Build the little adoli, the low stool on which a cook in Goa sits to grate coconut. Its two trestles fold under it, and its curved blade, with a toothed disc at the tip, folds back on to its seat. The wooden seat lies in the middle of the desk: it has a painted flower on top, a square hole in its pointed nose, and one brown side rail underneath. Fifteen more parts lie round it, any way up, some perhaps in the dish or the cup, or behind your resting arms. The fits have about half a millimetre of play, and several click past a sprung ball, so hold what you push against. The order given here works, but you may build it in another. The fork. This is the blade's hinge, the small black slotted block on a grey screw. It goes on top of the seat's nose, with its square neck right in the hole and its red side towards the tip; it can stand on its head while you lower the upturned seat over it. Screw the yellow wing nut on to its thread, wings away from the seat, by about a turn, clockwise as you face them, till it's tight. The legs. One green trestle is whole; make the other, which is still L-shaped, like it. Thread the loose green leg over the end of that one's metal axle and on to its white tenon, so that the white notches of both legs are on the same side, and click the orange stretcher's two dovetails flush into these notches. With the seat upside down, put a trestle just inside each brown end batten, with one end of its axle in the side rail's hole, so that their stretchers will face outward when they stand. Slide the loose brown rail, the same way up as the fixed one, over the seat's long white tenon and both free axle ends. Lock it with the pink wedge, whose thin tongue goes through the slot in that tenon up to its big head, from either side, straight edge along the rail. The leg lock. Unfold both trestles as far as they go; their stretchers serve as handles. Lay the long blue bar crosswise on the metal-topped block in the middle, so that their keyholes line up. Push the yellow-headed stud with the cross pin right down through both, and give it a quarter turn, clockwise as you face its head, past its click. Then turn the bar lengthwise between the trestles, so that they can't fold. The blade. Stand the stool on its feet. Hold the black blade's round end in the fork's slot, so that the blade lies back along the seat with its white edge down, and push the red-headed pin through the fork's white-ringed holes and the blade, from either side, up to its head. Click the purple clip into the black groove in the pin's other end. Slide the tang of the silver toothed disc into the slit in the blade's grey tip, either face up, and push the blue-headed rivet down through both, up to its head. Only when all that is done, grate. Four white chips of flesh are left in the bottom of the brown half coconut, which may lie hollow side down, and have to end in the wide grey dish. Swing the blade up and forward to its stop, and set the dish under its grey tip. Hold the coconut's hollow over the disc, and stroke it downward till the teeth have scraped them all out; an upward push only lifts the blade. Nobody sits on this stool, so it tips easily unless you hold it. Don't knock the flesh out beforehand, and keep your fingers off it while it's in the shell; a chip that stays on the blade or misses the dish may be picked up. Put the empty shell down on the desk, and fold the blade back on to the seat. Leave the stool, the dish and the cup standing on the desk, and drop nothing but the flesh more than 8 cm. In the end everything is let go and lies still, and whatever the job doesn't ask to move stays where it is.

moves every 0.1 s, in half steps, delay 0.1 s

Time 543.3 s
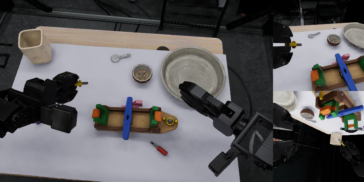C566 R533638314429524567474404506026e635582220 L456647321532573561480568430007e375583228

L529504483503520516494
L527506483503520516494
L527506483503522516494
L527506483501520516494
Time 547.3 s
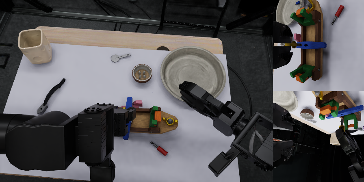C566 R533638314429524567474404506026e635582220 L493654302517585549401515509007e397599264

L500512498
L500512498
L498512498e502494504
L500512498e502494504
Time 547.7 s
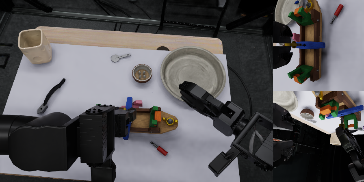C566 R533638314429524567474404506026e635582220 L493656302517585549402515509007e397600264

L498510500
L498506500
L498504500
L498504500
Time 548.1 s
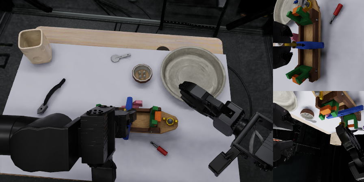C566 R533638314429524567474404506026e635582220 L493657302517586549401515509007e397599264

L498504500
L498504500
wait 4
L500504500
L500506502500500502494
L500508502
hold
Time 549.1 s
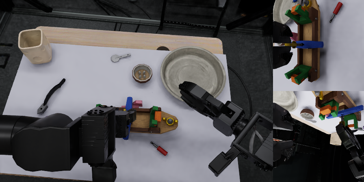C566 R533638314429524567474404506026e635582220 L493658303516586549401514509007e397600264

hold
hold
hold
L502498500498498500494
hold
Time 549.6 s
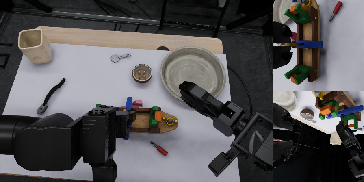C566 R533638314429524567474404506026e635582220 L493659302516586548401513508007e397600264

hold
hold
hold
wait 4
L502502500
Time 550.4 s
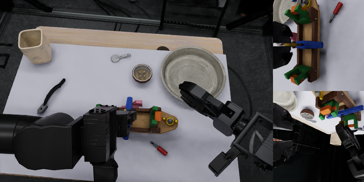C566 R533638314429524567474404506026e635582220 L493658302516586548401514508007e398600265

L502504500
L500504498
L500506498
L500508498
L500510498
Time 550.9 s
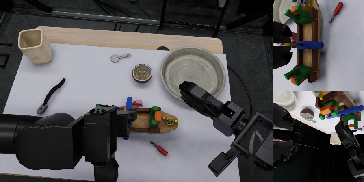C566 R533638314429524567474404506026e635582220 L493658303516586549401514508007e398600265

L500510496
L500510496
L502510496
L502508498
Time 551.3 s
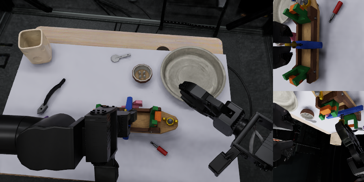C566 R533638314429524567474404506026e635582220 L493660303516586549401514508007e398601265

L502510498
L500510498
L500510496
L500510496
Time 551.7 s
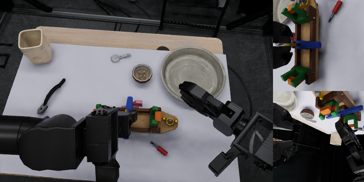C566 R533638314429524567474404506026e635582220 L494661303516586549401514508007e398601265

L500510496
L500508498
L500500500
hold
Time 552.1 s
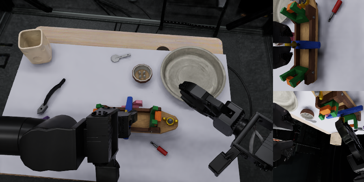C566 R533638314429524567474404506026e635582220 L494662303516586548401514507007e398602265

hold
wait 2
L502504500
L502506500
L500510500
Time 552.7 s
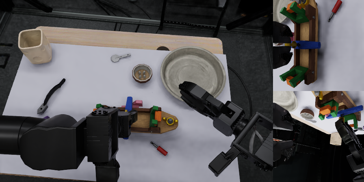C566 R533638314429524567474404506026e635582220 L494661303516586549401514508007e399601265

L500500500
L500500500
hold
hold
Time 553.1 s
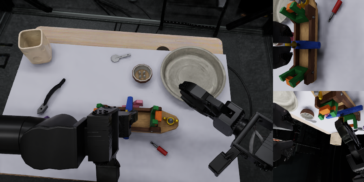C566 R533638314429524567474404506026e635582220 L494662303516586548401514508007e399602265

hold
L500504500
L500508500
L500508498
L500510498
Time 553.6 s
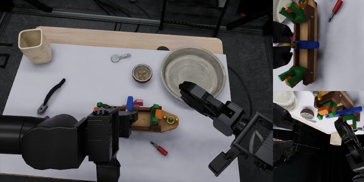C566 R533638314429524567474404506026e635582220 L494662303516586548401514508007e399602265

L500508500
L500508500
L500508498
L500508500
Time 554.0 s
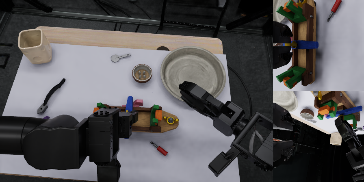C566 R533638314429524567474404506026e635582220 L494664303516586548401514508007e399602265

L500508500
L500508500
L500510500
L500508500
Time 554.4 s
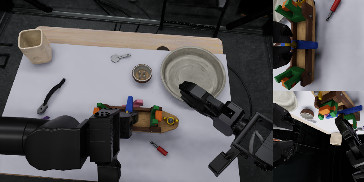C566 R533638314429524567474404506026e635582220 L495665303516586548401514508007e399603265

L500508498
L500512498
L500500500
L500500500500500500494
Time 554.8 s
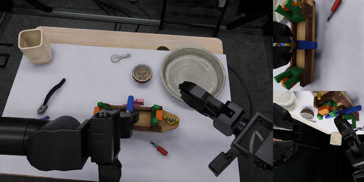C566 R533638314429524567474404506026e635582220 L495665304516586549401514508007e400603265

hold
hold
hold
hold
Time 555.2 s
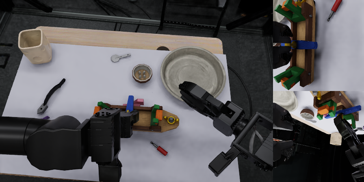C566 R533638314429524567474404506026e635582220 L495665304516586549401514508007e399603265

L500502498502516500494
L500502498504530500494
L496502500504534500494
L496502502504534500494
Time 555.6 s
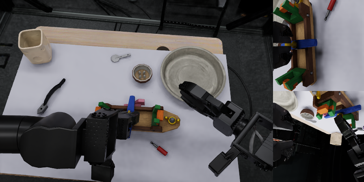C566 R533638314429524567474404506026e635582220 L496665304524584548404514523007e397600263

L496502500504536500494
L496502500504536500494
L494502502506534502494
L494502500506534502494
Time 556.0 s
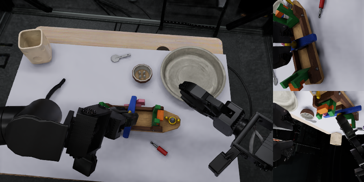C566 R533638314429524567474404506026e635582220 L496665303537582543413514548007e392595261

L494502500504536500494
L494502502504536500494
L496502502504534502494e494498494
L496502502504534502494e496500494
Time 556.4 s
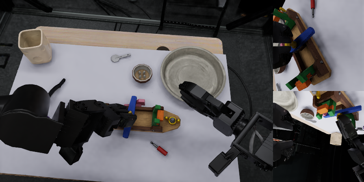C566 R533638314429524567474404506026e635582220 L496665303548581535429512570007e390591259

L496502500506534500494
L496502500506534500494
L496502500504534500494
L496502502504534500494
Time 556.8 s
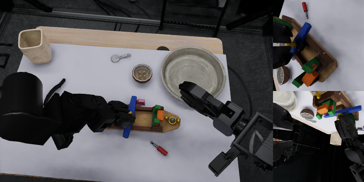C566 R533638314429524567474404506026e635582220 L496665303556579524450509586007e389590259

L496502500504536500494
L496502500506536500494
L496502500506534500494
L496502500504534500494
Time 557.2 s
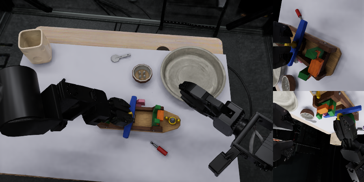C566 R533638314429524567474404506026e635582220 L496665303561578512475506597007e389589259

L496502500504534500494
L498504502506534500494
L498504502506534500494
L498502502506534500494
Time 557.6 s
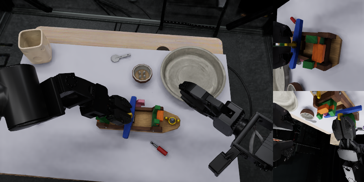C566 R533638314429524567474404506026e635582220 L496665302563578498500502600007e390588260

L498502502504520500494
Le502510500
Le502510500
hold
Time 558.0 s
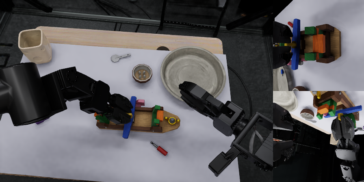C566 R533638314429524567474404506026e635582220 L496665302562578492513500599007e391589261

hold
hold
L498502502500500502514
L498502502500500502512
L500500502500500500509
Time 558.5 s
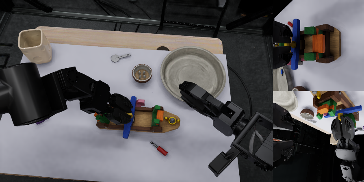C566 R533638314429524567474404506026e635582220 L496665302562578492513500599011e391589261

hold
hold
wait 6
L482474501498494502500
L466446504496488504500
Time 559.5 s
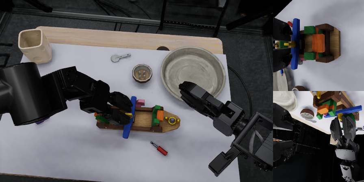C566 R533638314429524567474404506026e635582220 L495664302562578492512501599017e391589261

L476448509494478508500
L494464508491470512500
L506474500487468511500
L508474500487468511500
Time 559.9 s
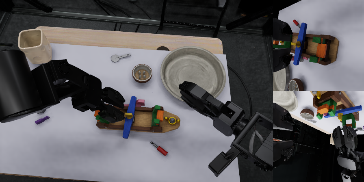C566 R533638314429524567474404506026e635582220 L492657303558582497494508599017e390585261

L506480500489468511517
L506484500489470511517
L506488500487470511513
L506490502487468511505
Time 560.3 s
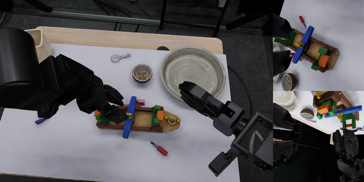C566 R533638314429524567474404506026e635582220 L492654303550586503469515594030e395583266

L504494500487468513500
L504498498485468513500
L504502496485468511500
L504502498485468511500
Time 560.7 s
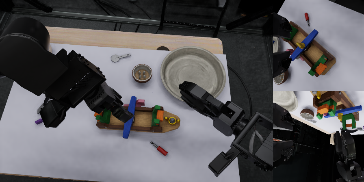C566 R533638314429524567474404506026e635582220 L494653303540591506443520580033e401581272

L502502498485468513500
L502502498487468513500e517498513
L502506498487468513500e513504511
L504510494485468511500
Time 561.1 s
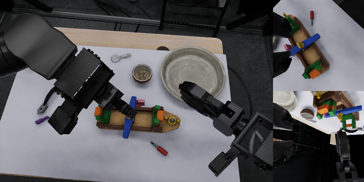C566 R533638314429524567474404506026e635582220 L494653303531595506426521564033e404579274

L504516496487468511500
L502518496489472511500
L502514494492482508500
L502512496494486506500
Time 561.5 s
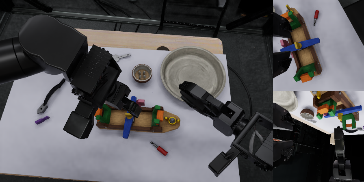C566 R533638314429524567474404506026e635582220 L495655303523597504413519545033e406580276

L500514498494486506500
L500514496494488506500
L500514496496490506500
L502512496496490504500
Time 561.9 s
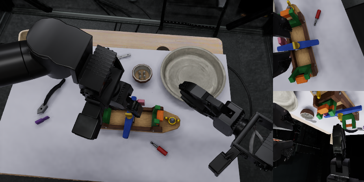C566 R533638314429524567474404506026e635582220 L495658303519598502408518535033e408581277

L502510496496492504500
L500508496496494504500
L500508498496494502500
L500510498498494502500
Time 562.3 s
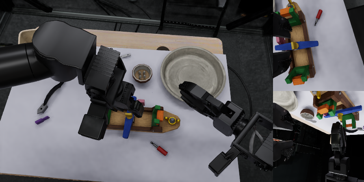C566 R533638314429524567474404506026e635582220 L496659303517598500406517529033e409581277

L500510498498494504500
L500510496496494504500
L500510496496494504500e504514500
L498510498498494504500e502514500
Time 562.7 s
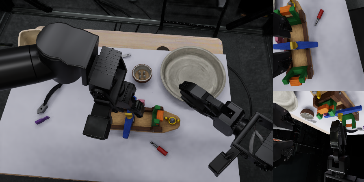C566 R533638314429524567474404506026e635582220 L495661303515599499404515525033e409582278

L504508496498494502500
L502506498498492502500
L502506496496494502500
L500504496
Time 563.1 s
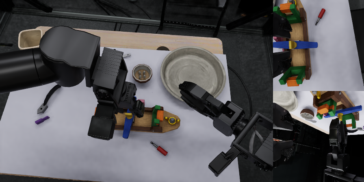C566 R533638314429524567474404506026e635582220 L496662303514599498403514519033e410584278

hold
hold
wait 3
L502508500
L502512500
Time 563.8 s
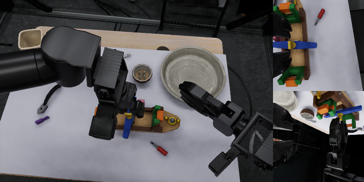C566 R533638314429524567474404506026e635582220 L496663302513599497403514518033e410584278

L502514500
L502512500
L502512500
L500510500
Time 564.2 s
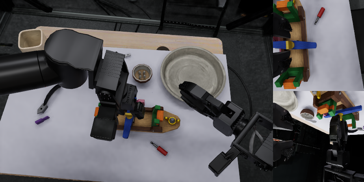C566 R533638314429524567474404506026e635582220 L496665302513599497403513518033e411585278

L500508500
L502508502
L502508502
L500508500
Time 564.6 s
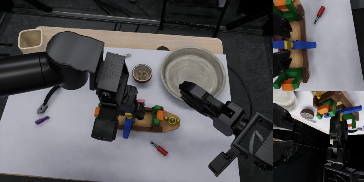C566 R533638314429524567474404506026e635582220 L496667302513599497403513518033e411586278

L500508500
L502508500
L502508500
L502508500
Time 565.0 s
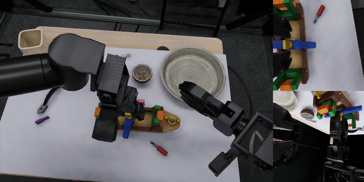C566 R533638314429524567474404506026e635582220 L496669302513599497403513518033e411587278

L500508502
L500508502
L502508500
L502504500
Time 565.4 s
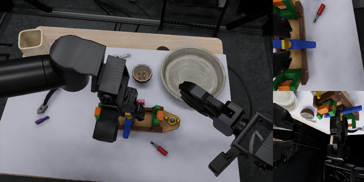C566 R533638314429524567474404506026e635582220 L496670302513599497403513518033e412588278

hold
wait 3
L500500500502500500494
L500500500502500500494
L500500498500500500488
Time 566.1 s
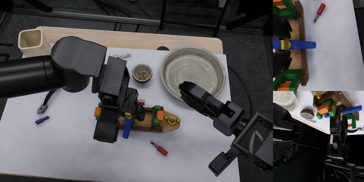C566 R533638314429524567474404506026e635582220 L497671302513599498403513519031e412588278

L498500500500500500488
L500500500500500500488
L500500500500500500488
L498502500500500500488
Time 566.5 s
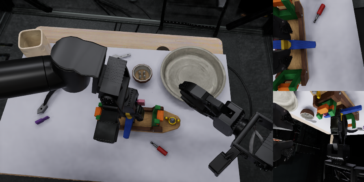C566 R533638314429524567474404506026e635582220 L497670302513599498403513519024e412588279

L498502500500500500494
L498502500500500500494
L498502500500500500494
L498502500500500500504
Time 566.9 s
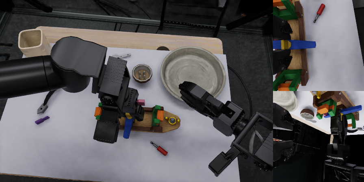C566 R533638314429524567474404506026e635582220 L497670302513599498403513519024e412588278

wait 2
L498502500498484500500
L498502500494468500500
L498502498494462500500
L498502498494462502500
L498502498494462502500
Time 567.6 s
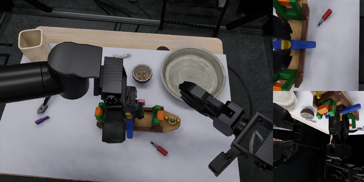C566 R533638314429524567474404506026e635582220 L497670302513599498401513497024e410589277

L498502498494462500500
L498502498494462500500
L498502498494462502500e494524492
L498502496494462502500e496526492
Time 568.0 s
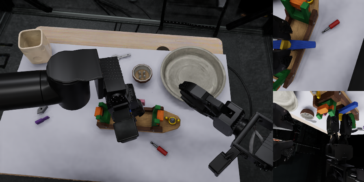C566 R533638314429524567474404506026e635582220 L497670302513599498405512470024e408591276

L500502496494462500500
L500502496494462500500
L498502496494464500500
L500502496494464500500
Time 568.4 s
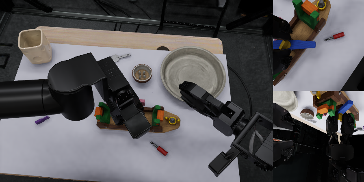C566 R533638314429524567474404506026e635582220 L497670302514599498417510444024e409595275

L500502496494462502500
L500502496494462502500
L500500496494464500500
L502502496494464500500
